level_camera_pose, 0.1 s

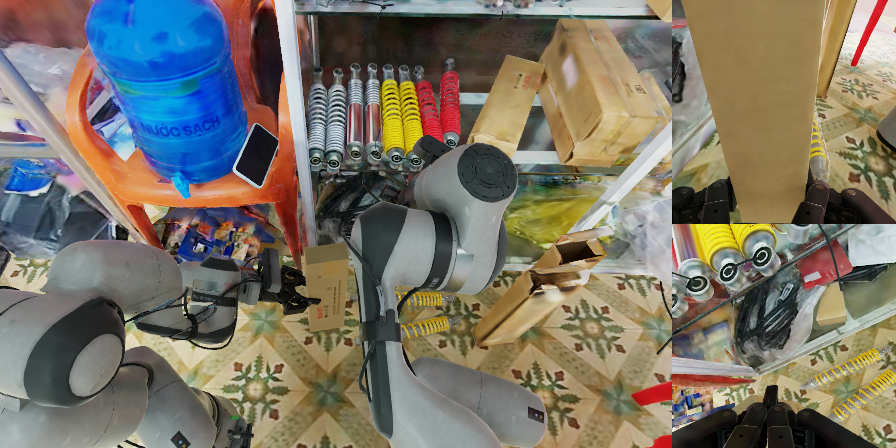R 126 617 441, -10 87 47, 86 32 -40, 0. L -65 954 418, 88 47 10, 18 -13 -98, 53. Camera 1143, -1 83 56, 100 1 0
R531654360490587547586532460000 L484739355588547510518487402053

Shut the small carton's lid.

R541653362489580559573547449000 L481734350588548508526467409012
